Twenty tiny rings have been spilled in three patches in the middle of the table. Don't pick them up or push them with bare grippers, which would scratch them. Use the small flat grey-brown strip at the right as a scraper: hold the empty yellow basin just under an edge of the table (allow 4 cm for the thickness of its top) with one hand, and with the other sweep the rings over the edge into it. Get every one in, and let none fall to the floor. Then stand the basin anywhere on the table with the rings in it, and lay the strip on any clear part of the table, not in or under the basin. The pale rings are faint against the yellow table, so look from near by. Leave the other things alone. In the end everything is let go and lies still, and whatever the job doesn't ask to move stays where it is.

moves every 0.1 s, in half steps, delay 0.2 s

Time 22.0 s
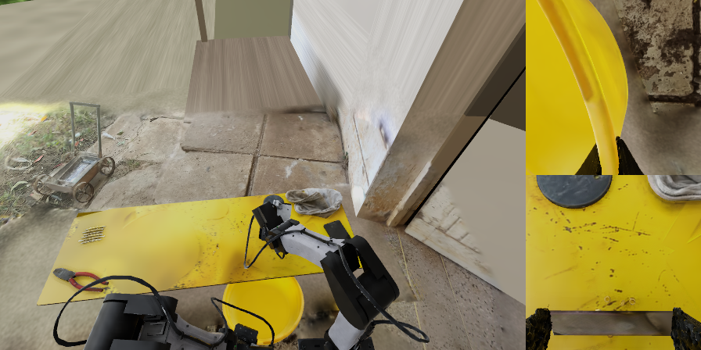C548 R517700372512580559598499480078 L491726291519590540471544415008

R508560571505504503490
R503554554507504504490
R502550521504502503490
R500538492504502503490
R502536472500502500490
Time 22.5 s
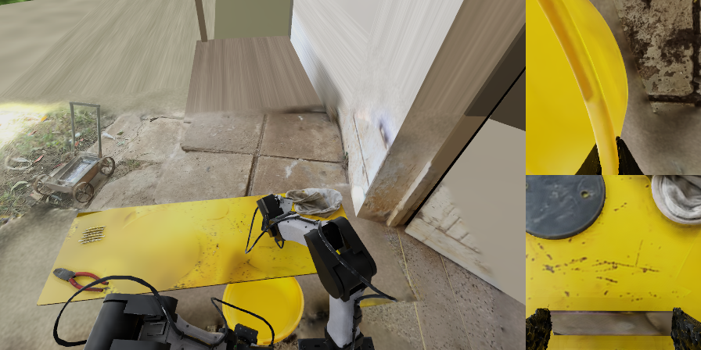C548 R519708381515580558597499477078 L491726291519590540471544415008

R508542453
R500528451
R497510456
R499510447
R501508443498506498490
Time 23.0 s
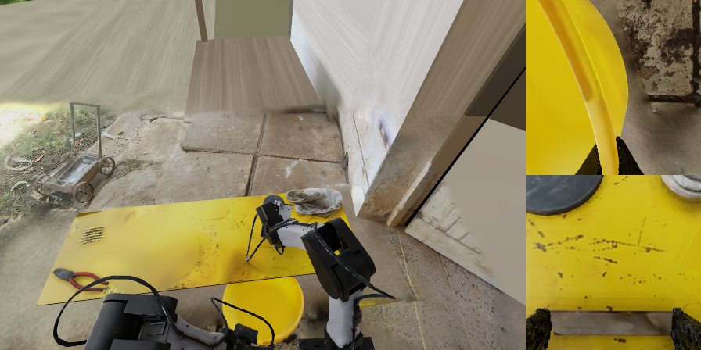C548 R518712376514580558597499478078 L491726291519590540471544415008

R503508435498510498490
R506510430498512498490
R509510416499512496490
R512510409499514496490
R512512400497514493490
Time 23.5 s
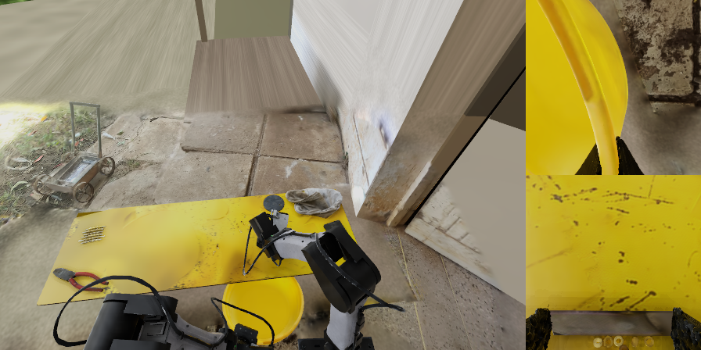C548 R514712367512580558598501478078 L491726291519590540471544415008

R514512399497514493490
R516512399499514494490
R518510400499516494490
R522510402500516492490
R523510407500516492490
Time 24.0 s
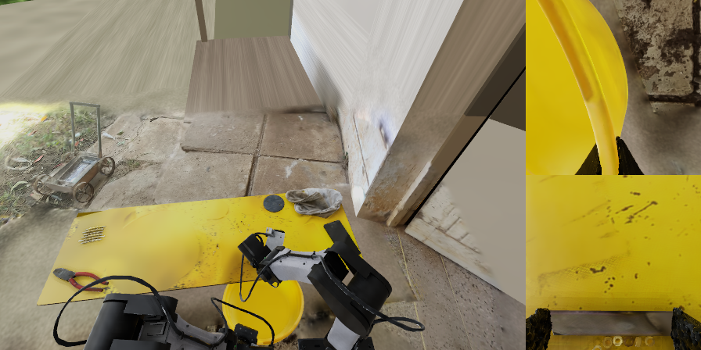C548 R509712347511581558598502478078 L491726291519590540471544415008

R525512415500516492490
R524512421500516492490
R524512433500506488490
R523508446501496486490
R523496466501486484490
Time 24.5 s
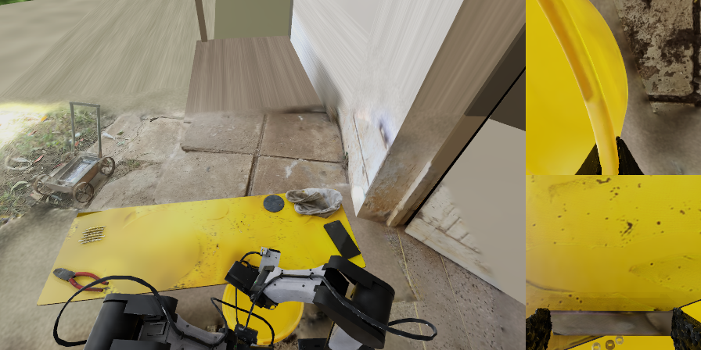C548 R504712331510582556597504477078 L491726291519590540472544415008

R520486480503478484490
R504478499505472487490
R492480509505464487490
R473482521505456487490
R453480531504448493490
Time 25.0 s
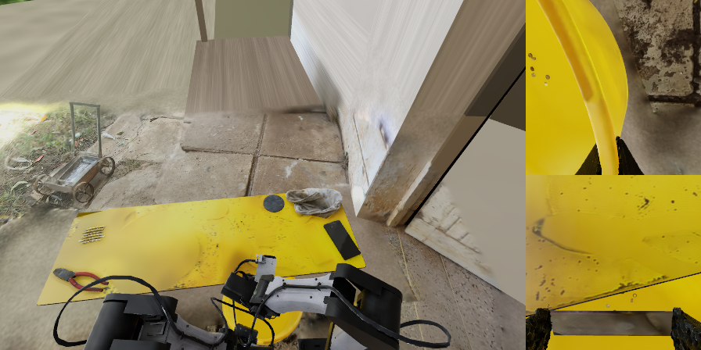C548 R501709328504581558600502491078 L491726291519590540472544415008

R435478538503444496490
R423474546504442503490
R417476548505438505490
R419482547505438503490
R420490545504438501490
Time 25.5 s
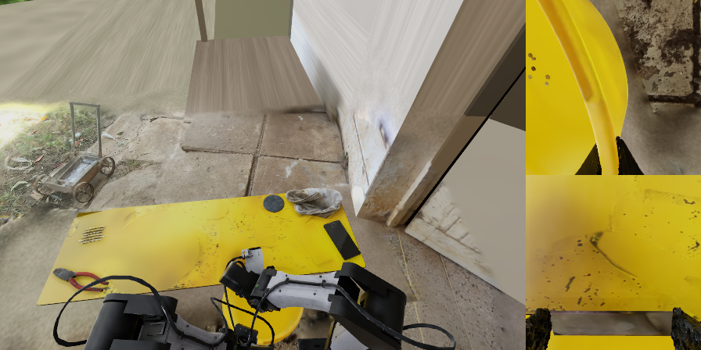C548 R492705334488581557597499522078 L491726291519590540472544415008

R418496545504436501490
R420498543502436500490
R422498543502436502490
R422498541502438502490
R427500536501444504490
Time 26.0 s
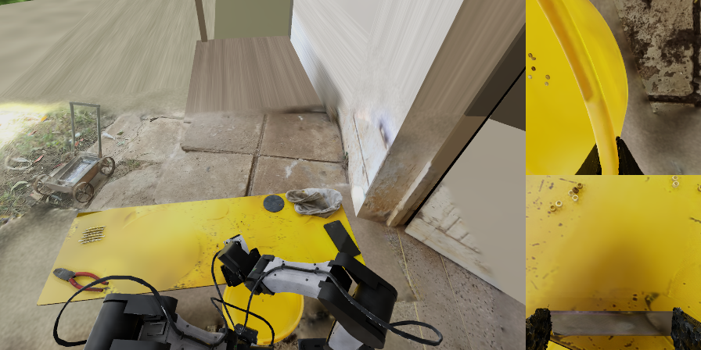C548 R479703342469581549584499554078 L491726291519590540472544415008

R442502527501454504490
R454502523501466504490
R465502523501474504490
R470502527501482504490
R476504526500486502490
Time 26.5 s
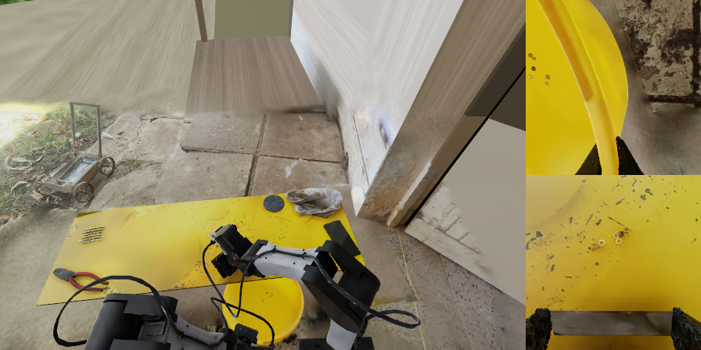C548 R469702347458581541568499573078 L491726291519590540472544415008

R484506519500490502490
R486504520500490502490
R486504520500492502490
R490508518498494502490
R493512513496494499490
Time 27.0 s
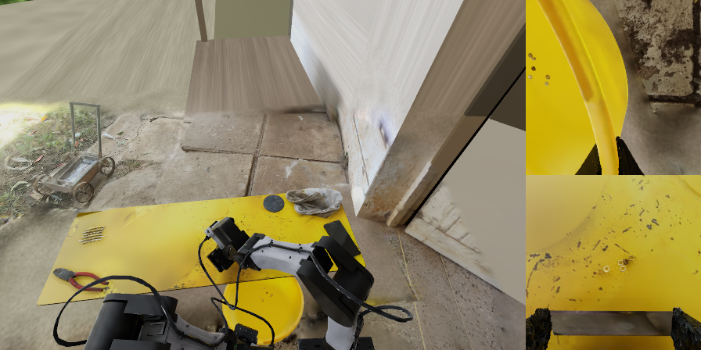C548 R466700351454579540564499577078 L491726291519590540472544415008

R499518506496496499490
R501520504
R501520504
R501520504
R501516504
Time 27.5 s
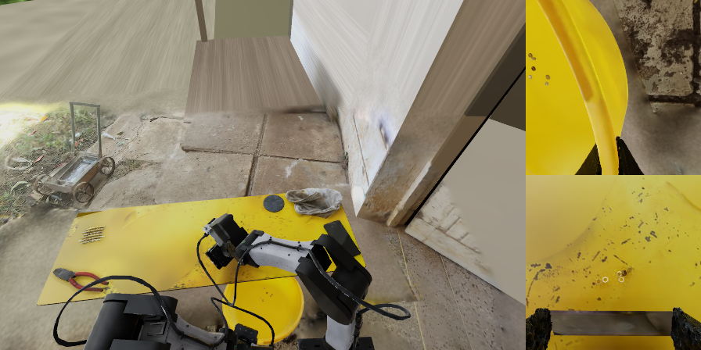C548 R465699352453579539563499578078 L491726291519590540472544415008

R499508504
hold
R498498502
R497498504
R497498504
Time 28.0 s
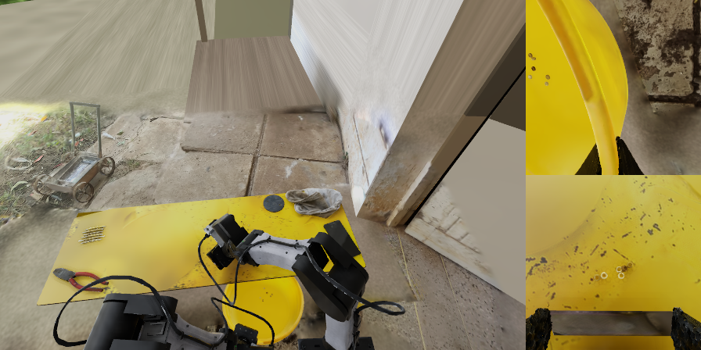C548 R465702352454580537562500578078 L491726291519590540472544415008

hold
hold
hold
hold
hold
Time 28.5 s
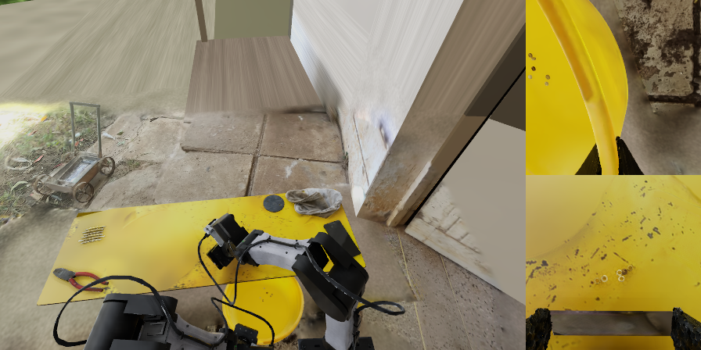C548 R465701352453580538562500578078 L491726291519590540472544415008

hold
R478502518498500498490
R456502538497500495490
R456500538497500495490
R456504538497500495490
R458514534495500493490
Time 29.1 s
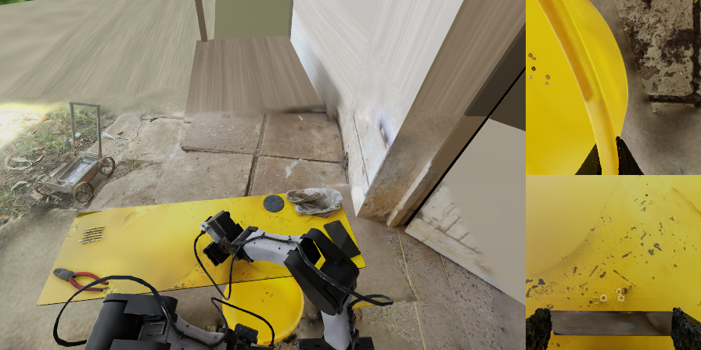C548 R458701358452579538562500578078 L491726291519590540472544415008

R458520536495500493490
R461536533498500498490
R463548529500500500490
R473540523
R490530508
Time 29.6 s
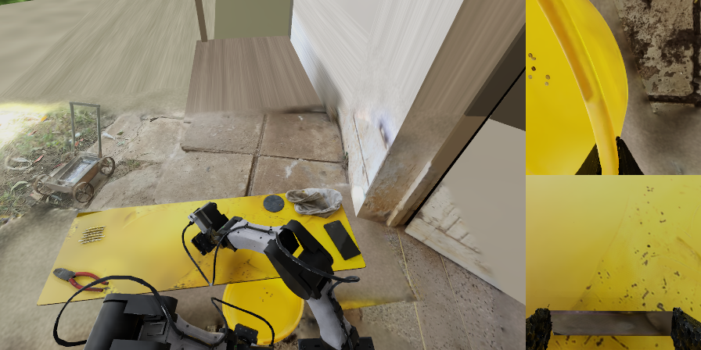C548 R449705365452579538562500578078 L491726291519590540472544415008

R507516493
R520510482504500503490
R535514470498500498490
R542508464497500495490
R550508457493500493490
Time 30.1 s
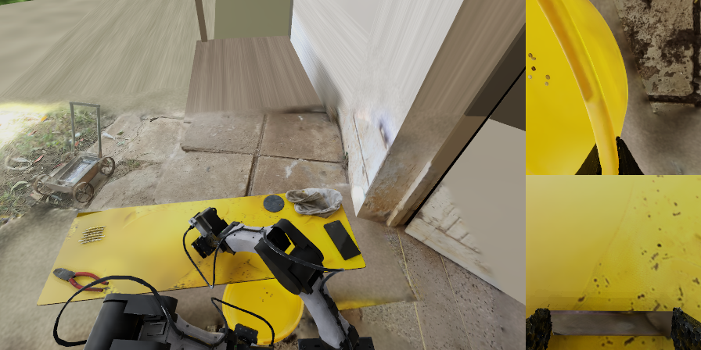C548 R448712366451577540562499579078 L491726291519590540472544415008

R554506454493502493490
R556506454493502493490
R568504444493502494490
R578504436493502494490
R566504446493500494490
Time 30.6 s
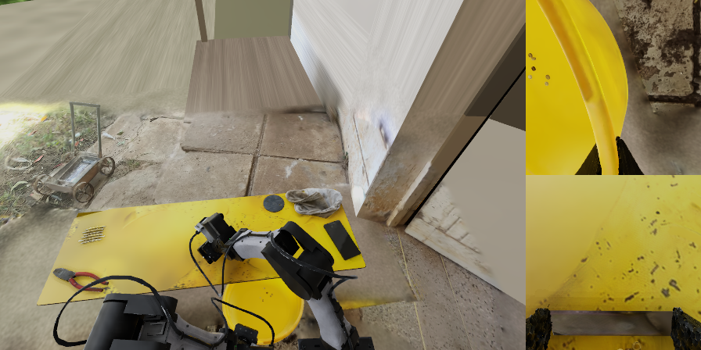C548 R455712360451577540562499579078 L491726291519590540472544415008

R564504446495500495490
R569504442495500495490
R579504432495500495490
R583506431493500494490
R581506433495500495490
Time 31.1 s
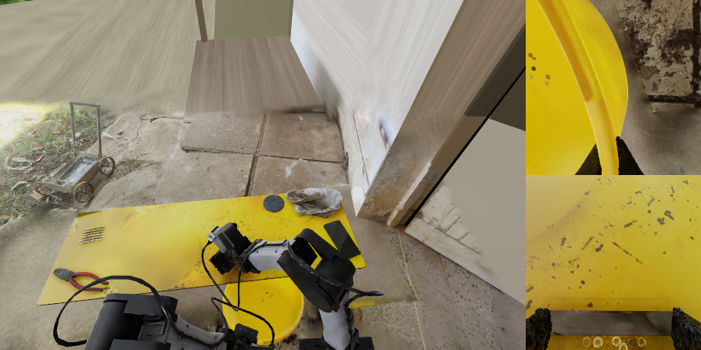C548 R468712350451578539562499579078 L491726291519590540472544415008

R581508433493500494490
R581508431493500494490
R581510431493500493490
R581510431493500493490
R581512431493500493490
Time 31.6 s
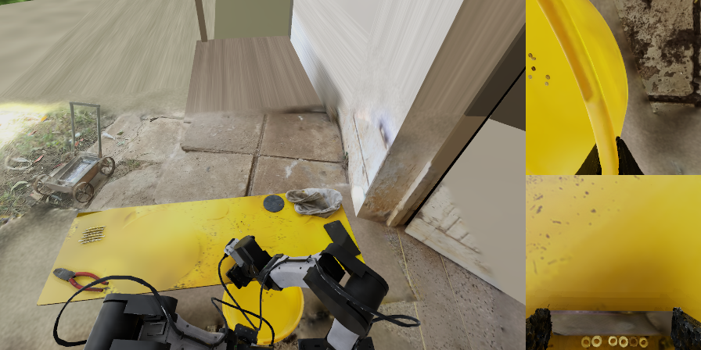C548 R482712339452578539562499579078 L491726291519590540472544415008

R577512434493498493490
R574514435493496493490
R572520437490500490490
R574526437488502489490
R561514449488506489490
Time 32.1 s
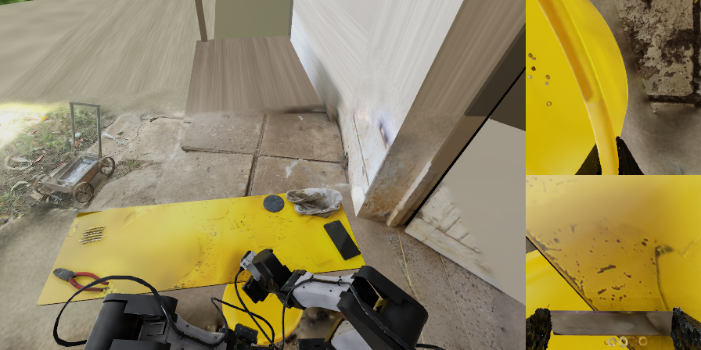C548 R494712330452578539562499579078 L491726291519590540472544415008

R553502462490510490490
R530488492491512492490
R511478516496516497490
R500476541496520497490
R490470557500524500490
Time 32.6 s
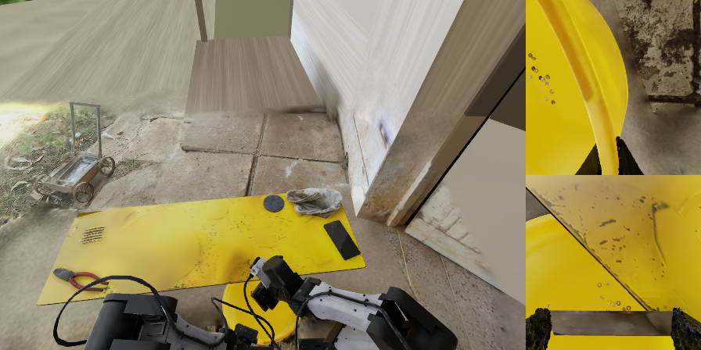C548 R500711326454580538563500577078 L491726291519590540472544415008

R490476569500530498490
R492482572498532498490
R490484578498534498490
R489484584500536498490
R489484584501538496490
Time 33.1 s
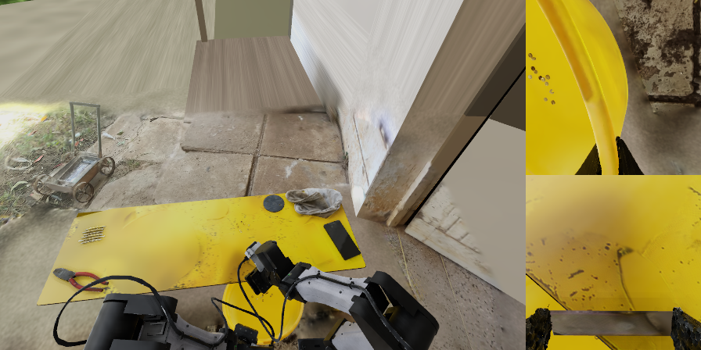C548 R495707339458580543573501569078 L491726291519590540472544415008

R489486584499538496490
R492488582499538496490
R496492581499538496490
R499496573497536493490
R503496564497534493490
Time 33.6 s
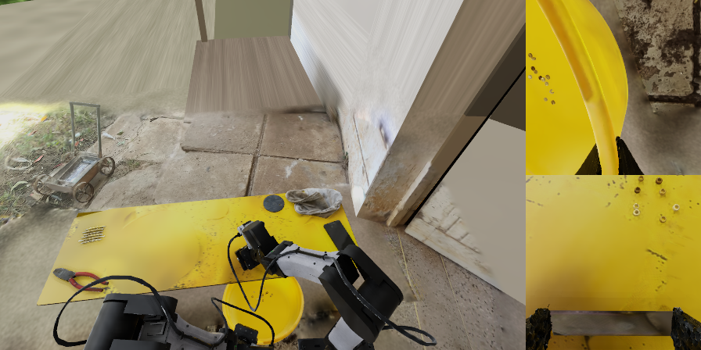C548 R488704356466579551584501555078 L491726291519590540472544415008

R506496550497528493490
R509496538497524493490
R510496531497520493490
R509494524497518493490
R510494520497516493490
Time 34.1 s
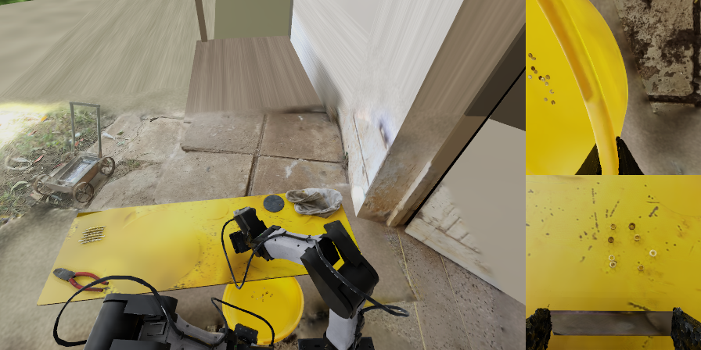C548 R485704367472579554589501545078 L491726291519590540472544415008

R511496516497514493490
R509494518499514494490
R508490520499514496490
R509490514499512496490
R514494509499512496490
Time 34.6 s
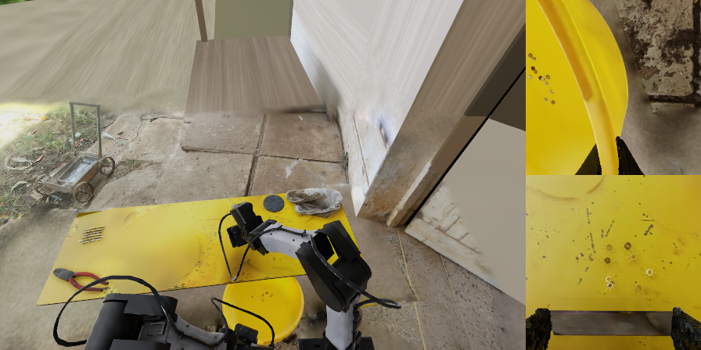C548 R483702371473579555591501542078 L491726291519590540472544415008

R518500502497510493490
R518502500497510493490
R516502499497510493490
R516500501497510493490
R514500501499508494490
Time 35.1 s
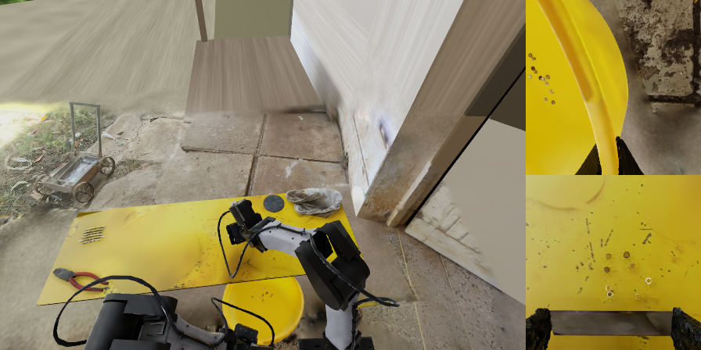C548 R483701372474579556591501541078 L491726291519590540472544415008

R508500502499506496490
R506502499
hold
hold
hold
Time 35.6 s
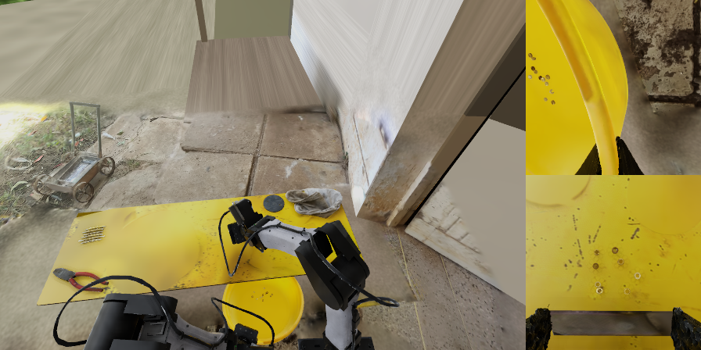C548 R485701372479580556593499537078 L491726291519590540472544415008

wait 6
R492500521
R485500542498500498490
R481502564
R482506568495500497490
R485514562495500497490
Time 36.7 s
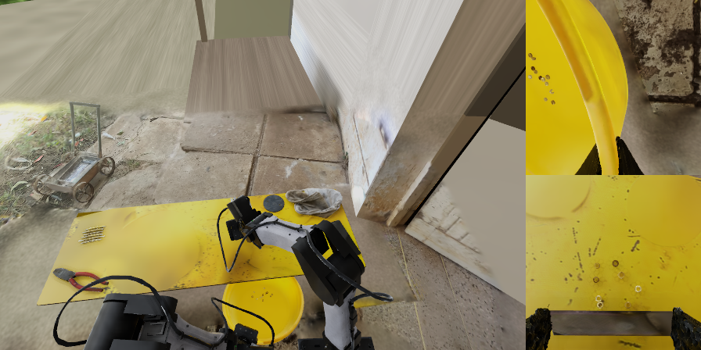C548 R482701379479580557594499535078 L491726291519590540472544415008

R484522558493498496490
R481530555495496497490
R476534558496496499490
R479542545500494502490
R481548533502494502490
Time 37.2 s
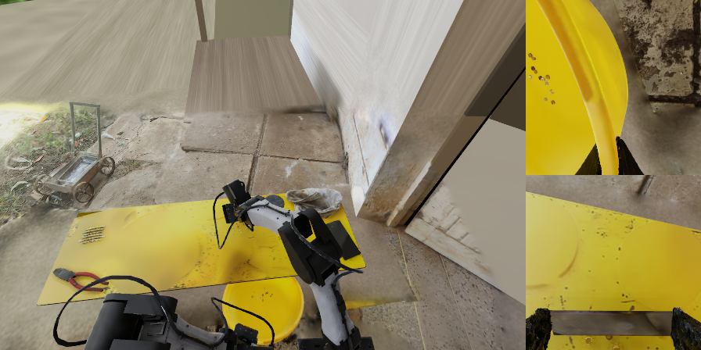C548 R478703394482579558595499531078 L491726291519590540472544415008

R493550503502492502490
R496542487503492505490
R504526470501492504490
R509520457500492502490
R508506451500492502490
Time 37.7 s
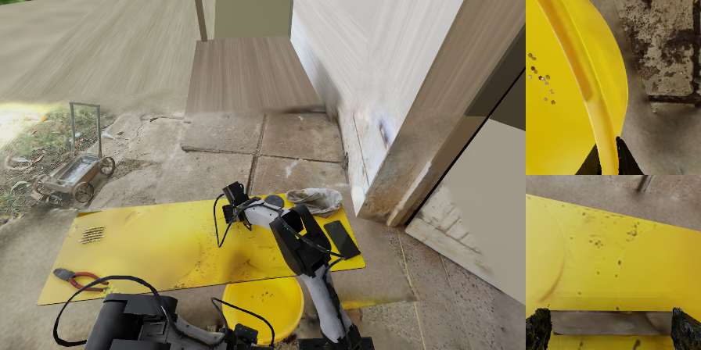C548 R478712396483580558595499531078 L491726291519590540472544415008

R513506444496494499490
R515506438494494499490
R512504433494496501490
R513504423496496501490
R515504417
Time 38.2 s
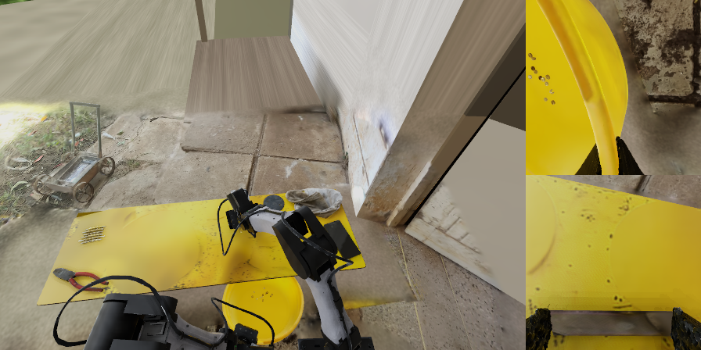C548 R482712391482579559595499531078 L491726291519590540472544415008

R518504410
R521504406
R526504401
R529504398
R531506398496500501490
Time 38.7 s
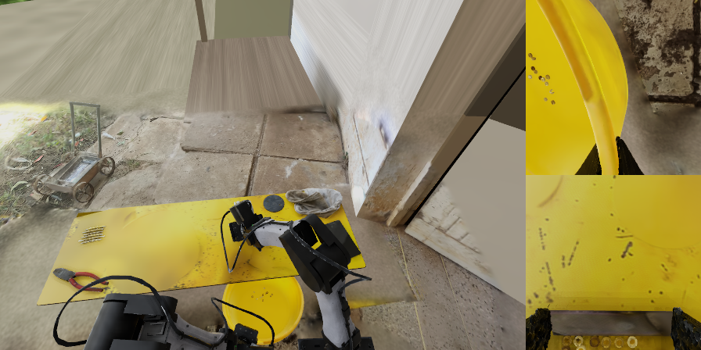C548 R486712377481579559595499532078 L491726291519590540472544415008

R533506398
R534506401496502499490
R535508399
R536508401
R541508400496504499490
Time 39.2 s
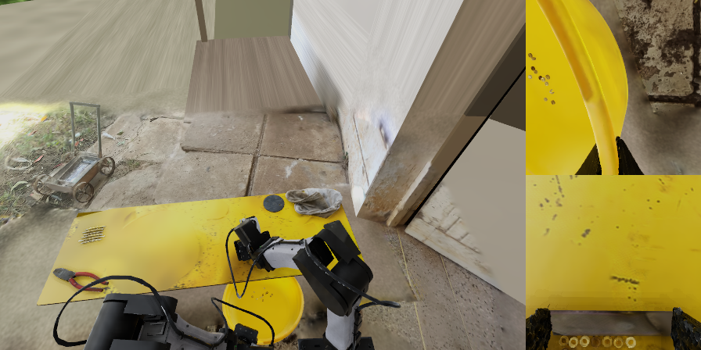C548 R491712360481579558595499533078 L491726291519590540472544415008

R543510400494504499490
R545510401495504497490
R546512401496504497490
R548514402
R551518408497504495490
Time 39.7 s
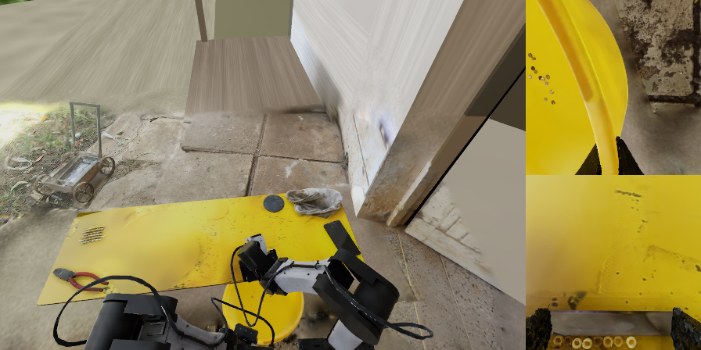C548 R496712343480579558594500533078 L491726291519590540472544415008

R554524415493506493490
R560518424492508488490
R564510427489512482490
R553488448491512482490
R537466471495512487490
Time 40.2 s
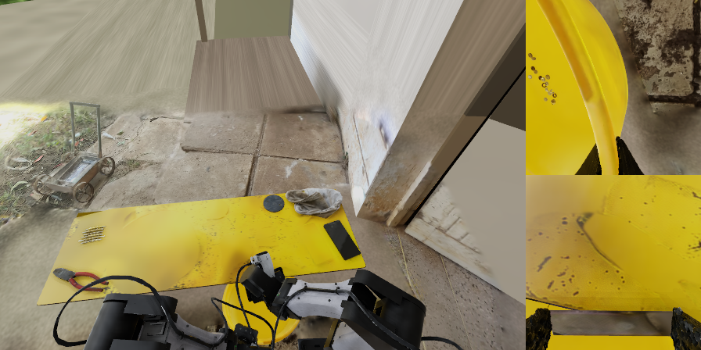C548 R501712329482580557595499532078 L491726291519590540472544415008

R517440497500514492490
R502424513503512496490
R507428516504510499490
R522438515506510501490
R535458507504510501490
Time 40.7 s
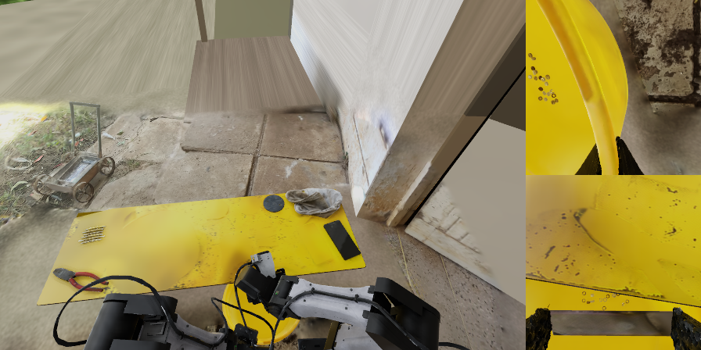C548 R500702328486581557597498526078 L491726291519590540472544415008

R540468506504510501490
R530480502504508501490
R522488500504506499490
R516492499
R515494499
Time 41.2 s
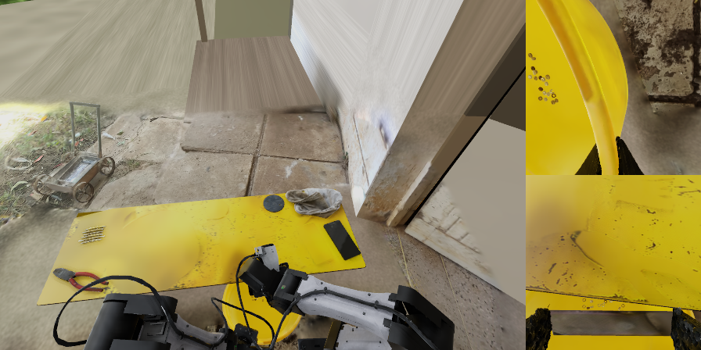C548 R503696330487580558598500522078 L491726291519590540472544415008

R513494498
R513494498
R511494498
R509496498
R507502497
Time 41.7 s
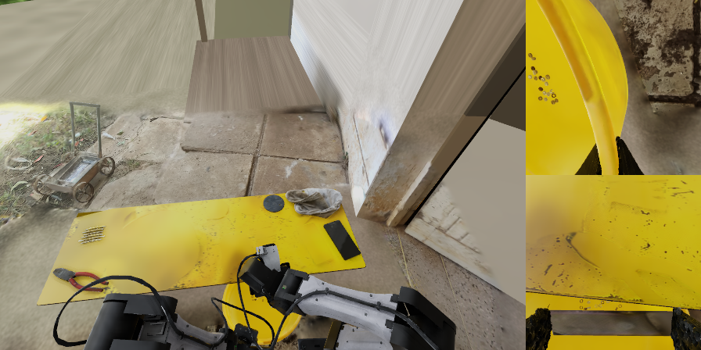C548 R505695330488579560598500521078 L491726291519590540472544415008

R504504499
R504506499
R502506498
R502504498
R502504498
R502504498
R502504498
R500504498
hold
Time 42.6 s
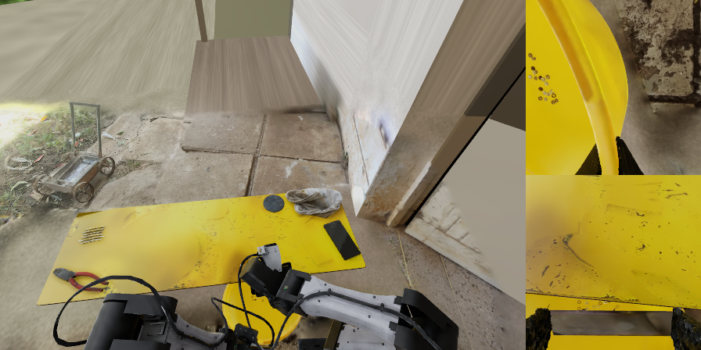C548 R505695330489579560598499520078 L491726291519590540472544415008

hold
hold
R518506520486498497490 L483492484487496504493
R537512540472498496490 L468482467472494507493
R548516555460498494490 L457468452460492508493
R534516552454488495490 L450464443453490513493
